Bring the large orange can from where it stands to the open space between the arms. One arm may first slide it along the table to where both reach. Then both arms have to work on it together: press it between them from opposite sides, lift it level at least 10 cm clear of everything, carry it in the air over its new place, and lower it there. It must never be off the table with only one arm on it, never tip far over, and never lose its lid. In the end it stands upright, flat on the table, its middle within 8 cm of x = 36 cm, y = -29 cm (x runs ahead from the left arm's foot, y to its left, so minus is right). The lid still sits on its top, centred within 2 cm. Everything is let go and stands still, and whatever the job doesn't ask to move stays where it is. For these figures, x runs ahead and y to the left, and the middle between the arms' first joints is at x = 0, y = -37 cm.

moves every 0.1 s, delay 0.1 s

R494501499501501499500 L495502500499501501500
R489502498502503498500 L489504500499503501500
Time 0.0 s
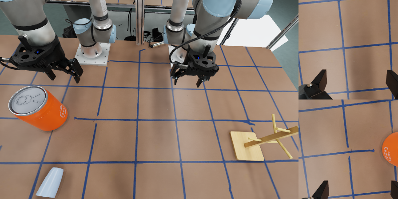C559 R431614332498600491400499509088 L547618335499599485400500508088

R483503497502504498500 L484506500498504502500
R479504496503505497500 L480507500498505502500
R477504496503505497500 L478507500498506502500
R476505496503506497500 L477507500498506502500
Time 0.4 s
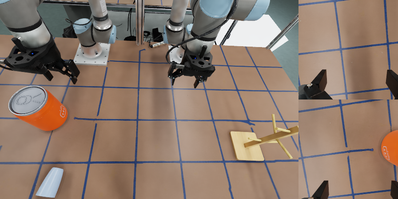C559 R427615331500600493401501512088 L543620335497599483401499512088

R476505496503506497500 L477508499498506502500
R476505496503506497500 L477508499498506502500
R476504496503506497500 L477509499498506502500
R476504496503506497500 L477509500497506502500
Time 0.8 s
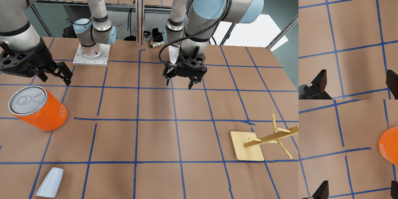C559 R421616331502600495401503517088 L538621335494598482401497516088

R476504496503506497500 L477509500497506503500
R476504495503506497500 L476509500497506503500
R476505495503506497500 L476509500498506503500
R476505495503506496500 L476508500498507503500
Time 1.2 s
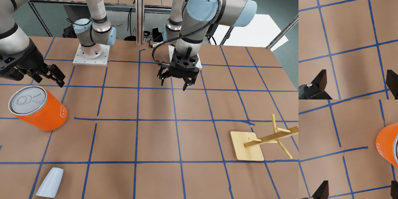C559 R415617330504600497403505522088 L533624335491598480402496521088

R476505496503505496500 L476509500498507502500
R476504496503505496500 L477508499498507502500
R476504496503505497500 L477509499497506502500
R476504496504506497500 L476509499497506502500
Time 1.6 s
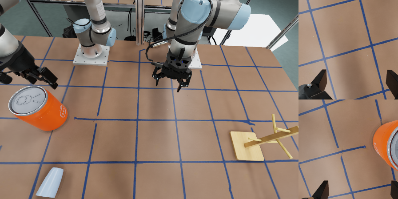C559 R410618329507600500404507526088 L527625335488597479404494527088

R476505496504506497500 L476509500497506502500
R476505496504506497500 L476509500498506503500
R476505496503506497500 L476509500498506503500
R476505496503506496500 L476509500498507503500
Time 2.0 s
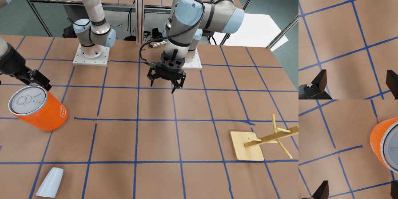C559 R404619328510599502405509531088 L521628335485596477405493532088

R476505495503506496500 L475509500498507503500
R477504496503506496500 L476508500497507502500
R477504496503506497500 L476508500497506502500
R477504496503506497500 L476509500497506502500
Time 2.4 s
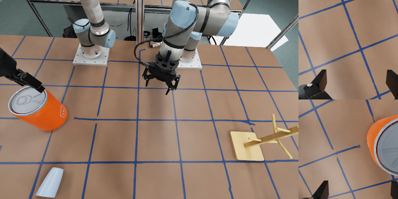C559 R398620327513599504407511536088 L516629335482595476407491537088

R477505496504506497500 L476509500498506502500
R477505496504506497500 L476509500498506502500
R477505496504506496500 L475509500498506503500
R477505496503506496500 L475509500498507503500
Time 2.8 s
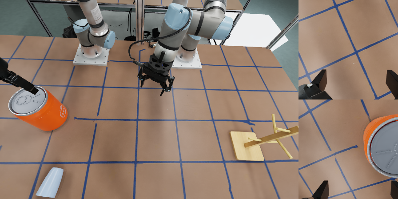C559 R393622326516599507410512541088 L510631335479595475409491541088

R477505496503506496500 L475509500497507503500
R478505496503506497500 L476509500497507503500
R478505496503506497500 L476509500497506502500
R479505496503506497500 L476509500498506502500
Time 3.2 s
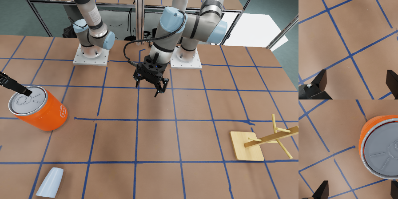C559 R388623325519598508412513546088 L504634335475594475412489547088

R479506496503507497500 L476509500498506502500
R479506497504507497500 L476509500498506502500
R479506497504507497500 L476509500498506503500
R478506497504506496500 L476509500497507503500
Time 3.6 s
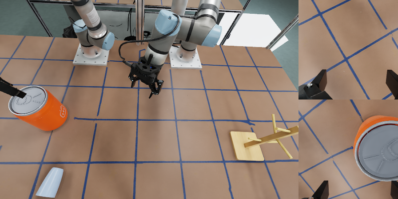C559 R383624324522597510415514551088 L499636335473593474415489551088

R478506497503506496500 L476509500497507503500
R479505497503506496500 L476509500497507502500
R479505497503506497500 L476509500498506502500
R480506497503506497500 L476509500498506502500
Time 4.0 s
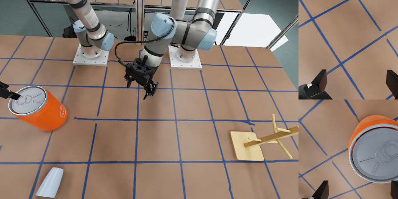C559 R378626324526596511418515555088 L493638335469591474418488556088

R480506497503506497500 L476508500498506502500
R480506497503506497500 L475508500498506503500
R480506497504506496500 L475508499497507503500
R480506497504506496500 L475507499497507503500
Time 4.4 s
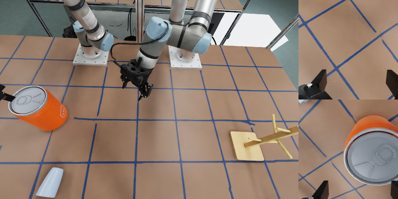C559 R373627323528595512421516559088 L488640335466590474421488560088

R481507497504506496500 L475508499497507503500
R481507497503506497500 L476508500497506502500
R482507498503506497500 L476508500497506502500
R482507498503506497500 L476508500498506502500
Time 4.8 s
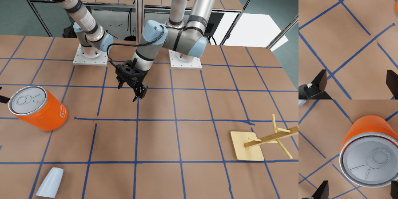C559 R369629322532594514425516564088 L482642335463589474425487564088

R482507498503506497500 L476508500498506502500
R482507498503506497500 L475508499498506503500
R482507498503507496500 L475508499497506503500
R482507498504507496500 L475508499497507503500
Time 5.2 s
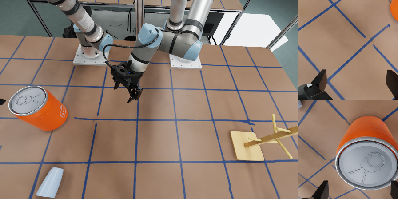C559 R364630322535593514428517568088 L476644335460588474428487568088

R482507498504507496500 L475507499497507503500
R483507498504506497500 L476507500497507502500
R483508498503506497500 L476507500497506502500
R484508499503506497500 L476507500497506502500
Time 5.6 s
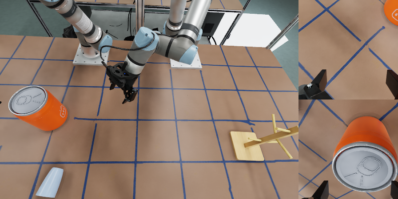C559 R360632322539591515433516572088 L471646335457586475432487572088

R484509499503506497500 L476508499497506503500
R485509499503506497500 L475508499498506503500
R485509499503506496500 L475508499498507503500
R485509499503506496500 L475508500498507503500
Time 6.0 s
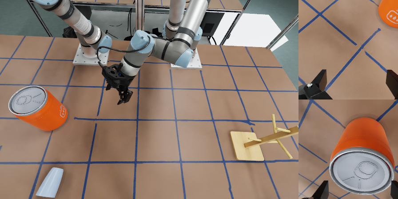C559 R357634321542590516437516576088 L465648335454585475436487576088

R485509499504506496500 L475507500497507502500
R485508499504506497500 L476507500497506502500
R485509500504506497500 L476507500497506502500
R486509500503506497500 L476507499497506503500
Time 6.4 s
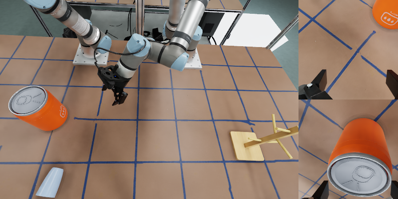C559 R353636321545588516441516579088 L460650335451584476441488579088

R487510500503506497500 L476508499497506503500
R487510500503506496500 L475508499497506503500
R487510501503506496500 L475508500498507503500
R487510501503507496500 L475508500498507502500
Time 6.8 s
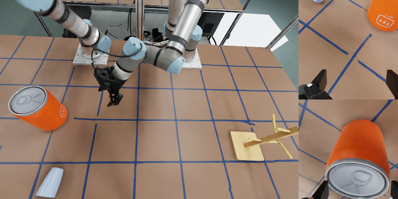C559 R350639321548586516445515582088 L454652335448582477445488583088

R487510501504507497500 L475508500498507502500
R488510500504506497500 L476508500497506502500
R488510501504506497500 L476508500497506502500
R489511501503506497500 L476507500497506503500
